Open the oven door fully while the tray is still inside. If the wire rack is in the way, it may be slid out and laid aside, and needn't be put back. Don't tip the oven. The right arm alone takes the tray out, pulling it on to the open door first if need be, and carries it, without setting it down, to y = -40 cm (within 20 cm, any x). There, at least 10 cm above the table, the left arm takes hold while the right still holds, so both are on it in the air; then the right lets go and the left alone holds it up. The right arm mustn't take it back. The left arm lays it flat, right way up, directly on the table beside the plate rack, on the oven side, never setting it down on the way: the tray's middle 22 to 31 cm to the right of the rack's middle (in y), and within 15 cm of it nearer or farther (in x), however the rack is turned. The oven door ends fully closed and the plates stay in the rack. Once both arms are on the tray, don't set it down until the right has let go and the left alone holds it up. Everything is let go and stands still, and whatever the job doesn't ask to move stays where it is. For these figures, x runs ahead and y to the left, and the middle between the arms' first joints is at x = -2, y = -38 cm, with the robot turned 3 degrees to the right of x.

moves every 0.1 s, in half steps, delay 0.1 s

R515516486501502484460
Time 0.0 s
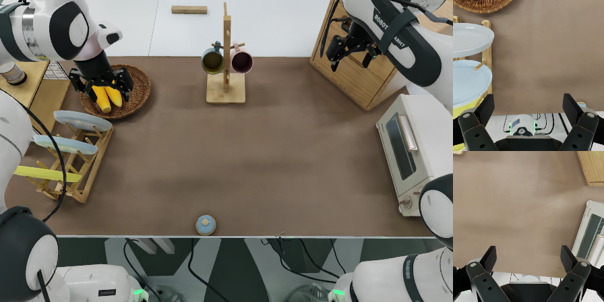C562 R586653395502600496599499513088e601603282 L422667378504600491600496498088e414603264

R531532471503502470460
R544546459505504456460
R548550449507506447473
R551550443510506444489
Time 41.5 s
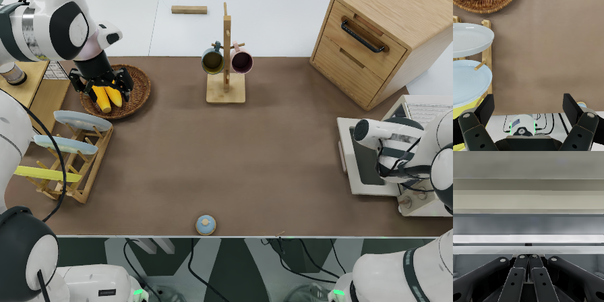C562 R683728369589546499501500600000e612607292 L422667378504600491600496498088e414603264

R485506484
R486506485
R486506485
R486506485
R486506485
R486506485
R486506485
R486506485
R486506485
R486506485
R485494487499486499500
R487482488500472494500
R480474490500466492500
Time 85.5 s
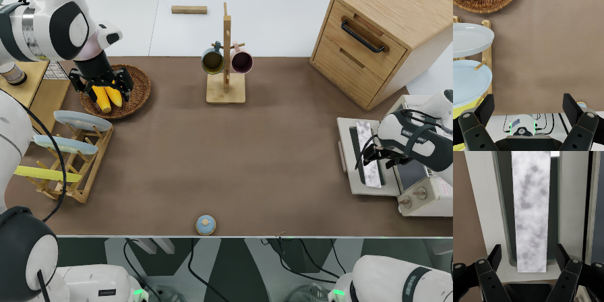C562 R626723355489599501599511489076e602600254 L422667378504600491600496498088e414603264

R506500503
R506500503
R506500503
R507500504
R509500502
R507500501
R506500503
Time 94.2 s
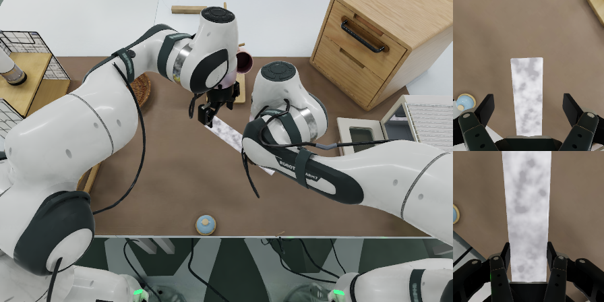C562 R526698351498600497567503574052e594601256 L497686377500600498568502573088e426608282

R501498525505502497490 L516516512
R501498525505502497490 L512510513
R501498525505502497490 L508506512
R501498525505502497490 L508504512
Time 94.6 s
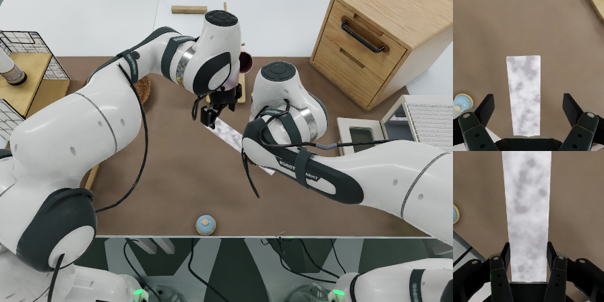C562 R526698351499600498567503575052e594601256 L498688377500600497568502573088e426608283

R500498524505502497490 L506502511
R500500518 L506502511
R498502514 L506502511
R499502510 L506502511
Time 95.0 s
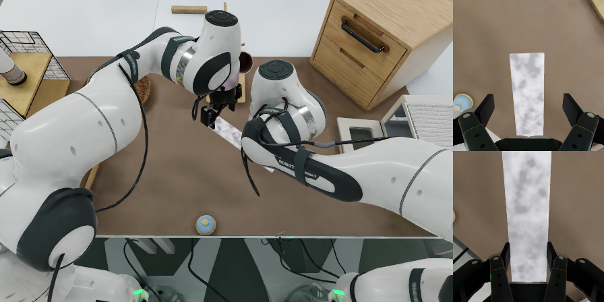C562 R526697353500600499566501575052e594601258 L498688377500600497568502573088e426608284

R499500507 L506502511
R499500507 L506502508
R499500507 L506504505
R499500507 L504502504
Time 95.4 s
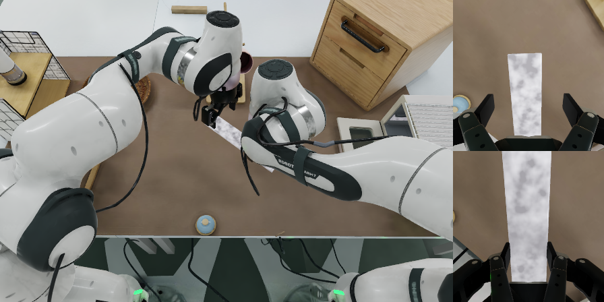C562 R526697353500600499566501575052e594601258 L499688378500600500567500574088e426608284

R499500507
R499500507
R499500507
R497500506
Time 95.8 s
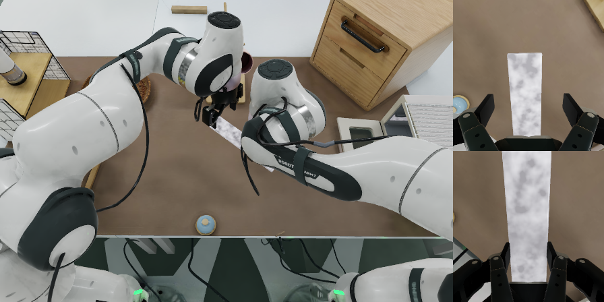C562 R527697353501600499567500574052e594601258 L499688378500600500567500574088e427608284

R499502504
hold
hold
hold
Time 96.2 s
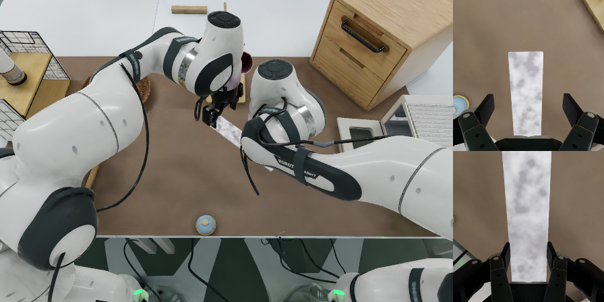C562 R526697354500600500567500574052e594601258 L500688379500600500567500574088e427608284

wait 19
L499516499499500499490
L499532499497500497490
L499544499497500497491
L500548497
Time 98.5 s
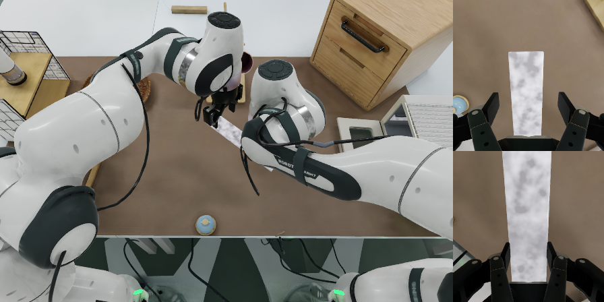C562 R526698354500600500567500574052e594601258 L499690379500600498567501574078e427609285

L500546500500500494500
L500532500
L497526500501500493500
L497522500501500493500
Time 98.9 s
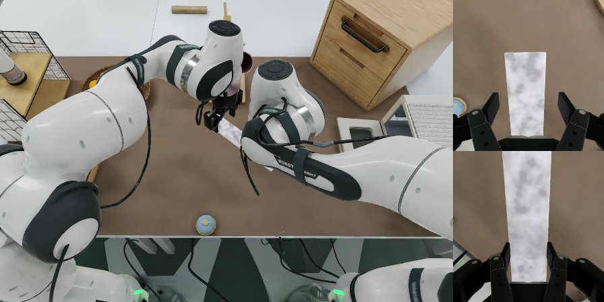C562 R526698354500600500567500574052e594601258 L500695378500600497567502574078e427609286

L497524500501500493500
L499526499500500494500
L499528499498500493500
L499524499498500493500
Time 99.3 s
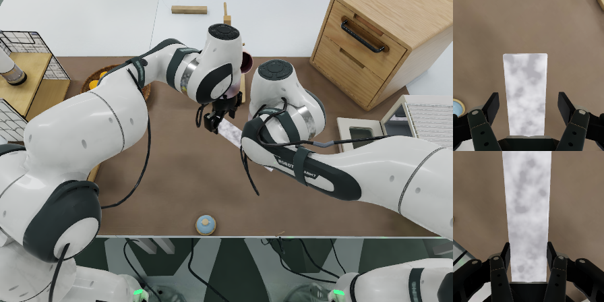C562 R526698354500600500567500574052e594601258 L500698378500600497567502574078e427609287

L499518499501500493500
L499512499501500493500
L499508499501500493460
L499506499501500493460
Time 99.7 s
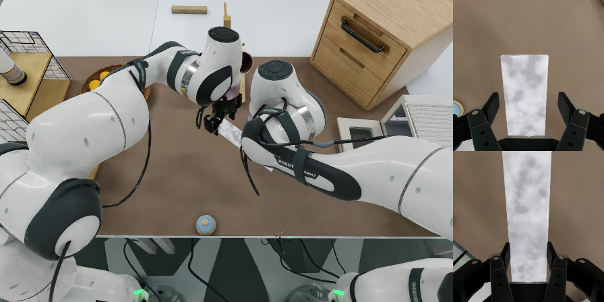C562 R526698354500600500567500574052e594601258 L500699379500600497567502574076e427610287

L499506499501500493460
L499506499501500493460
R497500497 L499504499501500493460
R497500497 L499504499501500493460
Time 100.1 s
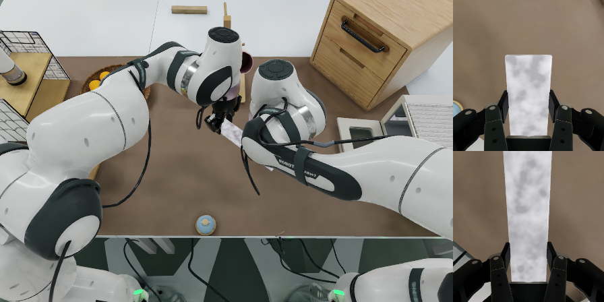C562 R527698354500600500567499574052e594601258 L500700378501600497567502574052e427610287

R497498497 L499502499501500493460
R496498499 L497502500501500493490
R496498499
R496498499
R496498499
R496498499
R496498499
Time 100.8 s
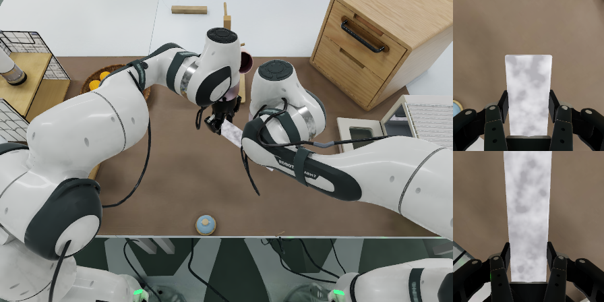C562 R527698354501600500567499574052e594601258 L500700378502600496567501574052e427609287

R496498499 L497496500
R496498499 L497496500
L499496501
hold
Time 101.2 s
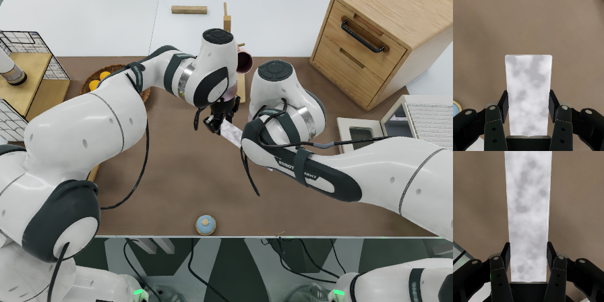C562 R527697354501600501567499574052e594601258 L500700378504600497567500574052e426609286

hold
hold
hold
R500502500497502500515
R500502500497502500515
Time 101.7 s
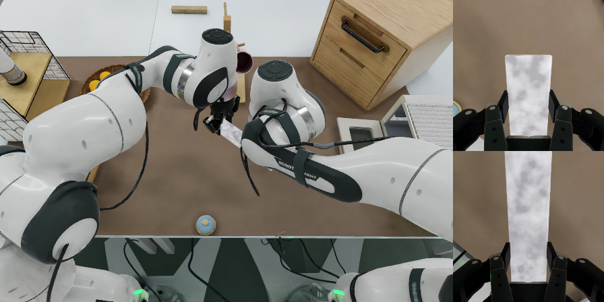C562 R526697354501600501567499574052e594601258 L499700378504600497567500574052e426609286

R500502500497502500515
R500502500497502500511
L498500493
L498500493
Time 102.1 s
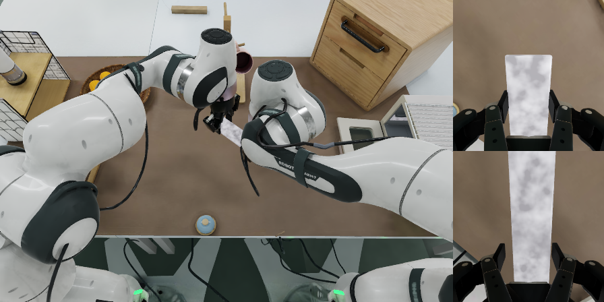C562 R526697354500600501567499574067e594601258 L500700379505600498567498574052e426609286

L498500493
L498500493
L498500493
L498500493
L498500493
R500480497 L498500493
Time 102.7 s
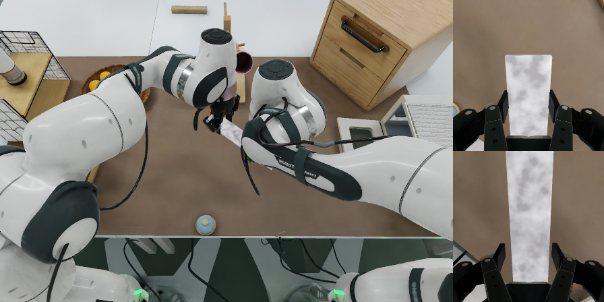C562 R527697354500600500567500574067e594601258 L500700379505600498567498574052e426609286

R503460494 L500498494
R504442493 L500498494
R507432493
R531460490507508493460 L473510500500512503490
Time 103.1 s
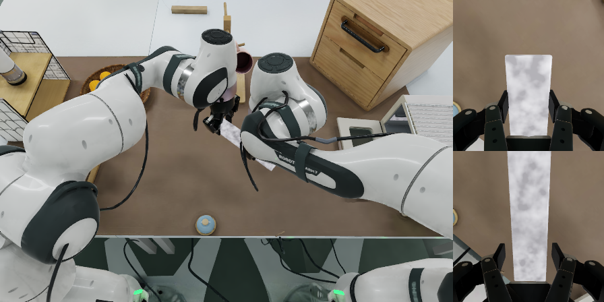C562 R526692354501600499568501574067e594601258 L499700378504600497567499574052e426609286

R553490488510514485460 L446522503500524503490
R562514488512518481460 L431526505501528501490
R574530489514522475460 L415530508504530501490
R583536488517524469464 L411532509506534500490
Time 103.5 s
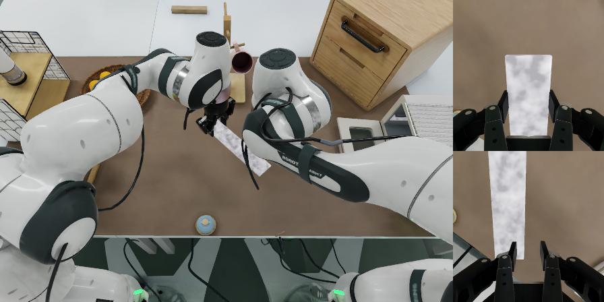C562 R531691352506600500573496568026e594601255 L491704379502600495576502565052e425608285

R579534490518522471474 L422530506506532500490
R582534490518522471483 L422532506507532498490
R583532491519524469500 L422532506505534497490
R579530493520522472500 L428530506505532497490
